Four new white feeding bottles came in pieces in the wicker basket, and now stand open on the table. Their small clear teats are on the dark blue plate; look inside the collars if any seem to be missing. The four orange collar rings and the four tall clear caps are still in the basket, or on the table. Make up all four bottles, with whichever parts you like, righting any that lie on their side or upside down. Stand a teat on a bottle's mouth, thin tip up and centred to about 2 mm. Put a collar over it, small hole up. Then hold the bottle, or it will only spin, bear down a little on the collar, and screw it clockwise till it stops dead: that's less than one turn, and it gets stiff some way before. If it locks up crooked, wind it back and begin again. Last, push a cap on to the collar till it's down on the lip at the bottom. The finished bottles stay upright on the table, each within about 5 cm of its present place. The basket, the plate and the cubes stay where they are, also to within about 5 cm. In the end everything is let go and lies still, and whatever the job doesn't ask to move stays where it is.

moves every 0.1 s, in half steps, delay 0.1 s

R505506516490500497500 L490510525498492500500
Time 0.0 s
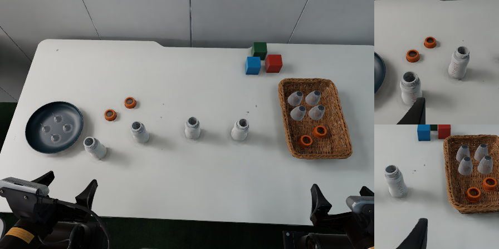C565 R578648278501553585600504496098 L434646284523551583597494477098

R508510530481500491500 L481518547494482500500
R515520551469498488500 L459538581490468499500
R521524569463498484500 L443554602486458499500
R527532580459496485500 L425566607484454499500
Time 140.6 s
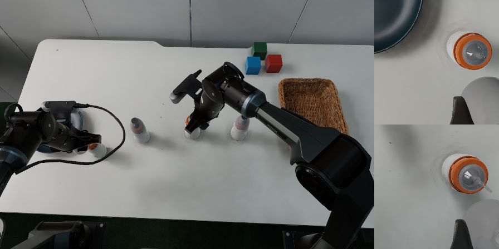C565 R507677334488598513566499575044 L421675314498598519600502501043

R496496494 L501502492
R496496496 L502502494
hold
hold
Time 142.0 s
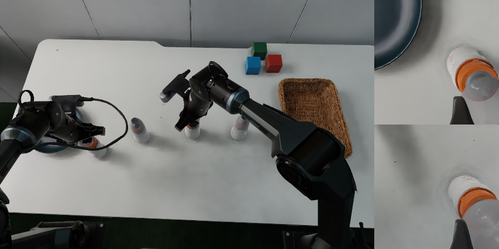C565 R499683338487598511564500577044 L421682322499599517600501502043

R497516512 L499522510
R501514510 L499510508
R503520510 L500506506
R503528510 L500506506
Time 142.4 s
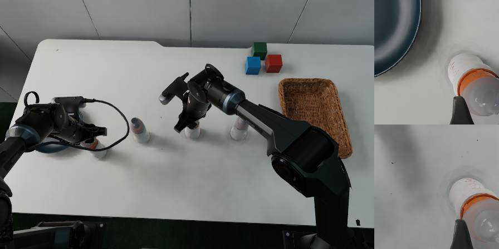C565 R499686339487599511564500577044 L420685323499598517600501502043

R505534508 L500506506
R506538506500504498490 L500512504
R510548499 L500520502
R514562495496502494490 L500526500
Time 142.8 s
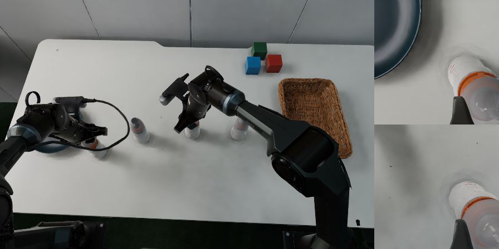C565 R499687339486598512564500577044 L420686323499598518600501502043

R515574491493502492490 L500528500
R519582489491502491490 L502528496498500500490
R521592485489502489490 L501530490496500498490
R521592485489502489490 L501536480492500499490
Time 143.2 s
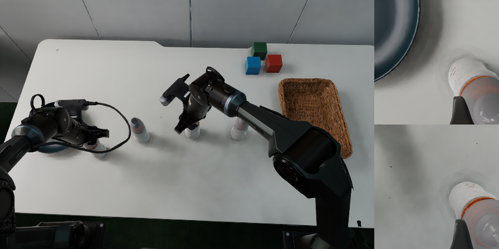C565 R499687339485598513564500577044 L421690323499598518600501502043

R519586489489502491490 L500538476490500499490
R519586489489502489490 L500532476490500501490
R519586487489502489490 L501530478492500501490
R519586487489502489490 L501528480492500501490
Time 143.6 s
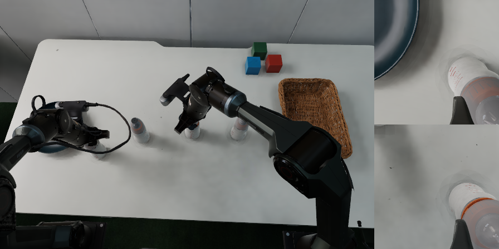C565 R499687339485598513564499577044 L421691323500598518600500502043

R519586487489502489490 L501528480492502501490
R519586487489502489490 L501528482492502501490
R519586487489502489490 L501528482492502501490
R519586487489502489490 L501528480492500501490
R519586487489502489490 L501528480492500501490
R512530495493502492490 L501508490496502500490
R502476506498502498490 L502488500502502502490
R506486502 L502494496500502502519
R506492502 L500498494498502502519
R506498502 L502498494498502500513
R504500504 L502496496
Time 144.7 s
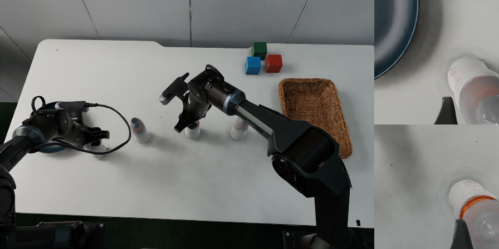C565 R499686339486598512564500577044 L421691323500598518600500503060

R504500504 L500496496
R504502504 L500496496
R504502504 L500496498
R504502504
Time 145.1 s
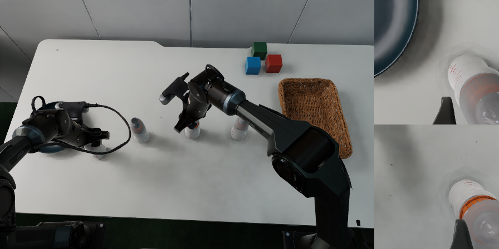C565 R499686339486598512564500577044 L421691322500599517600500503061

R502502502
R502502502 L498468500
L498438496
L480406505524492502500
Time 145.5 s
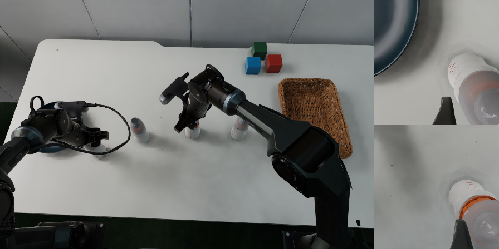C565 R499686339487598511564500577044 L421689322500598518600500502061

L463390514544484503500
L447398524565476506500
L441412522575474509500
L449436517565478508500
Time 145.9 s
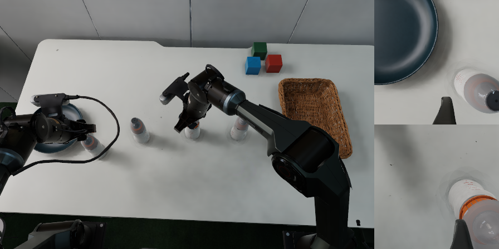C565 R499686339487598511564500577044 L415672323495591541600501510061

L459448513553482507500
L475468510530490504500
L489484509516494501500
L497494508508498499500
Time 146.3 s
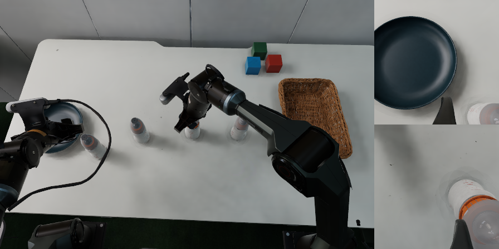C565 R499686339487598511564500577044 L409665324488578562598501518061

L498496506
L498496506
L498496506
L498496504
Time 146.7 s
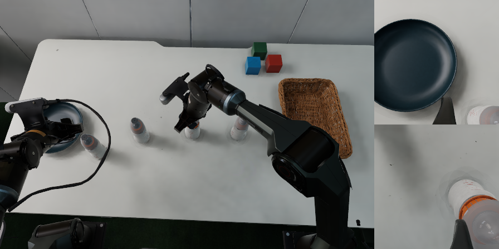C565 R499686339487598511564500577044 L409664325488577563598501519061

hold
hold
hold
hold
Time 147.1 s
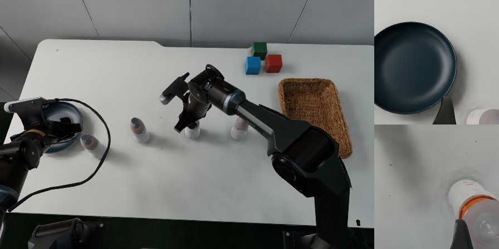C565 R499686339487598511564500577044 L409664325487576564598500519061

R500506500
R500512502
R500520502
R500526502
R500532500
R502536498500500498490
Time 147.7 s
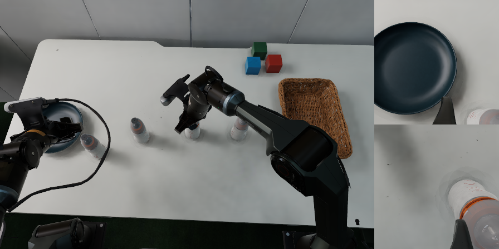C565 R499689339487598511564500576043 L409664325487576564598500519061

R506542494498500496490
R511552487494500494490
R515558483491500493490
R519564479489500491490
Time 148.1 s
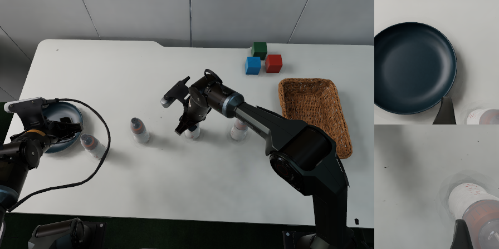C565 R499691340486598512565500576043 L409664325487576564598500519061

R518562477489500491490
R516560477489500489490
R517560479489500489490
R517560479487500489490
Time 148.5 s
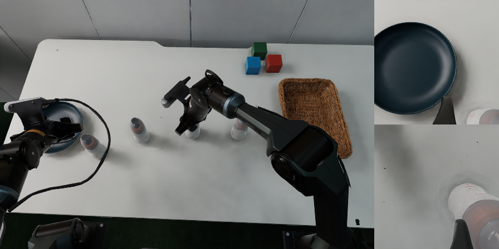C565 R499691340485598513565500576043 L409664325487576564598500519061

R517560479489498489490
R517560479489498489490
R517560479489498489490
R517560479489498489490
R507524489494498494490
R498486500498498498490
R500490498498498498519
R500496496498500498519
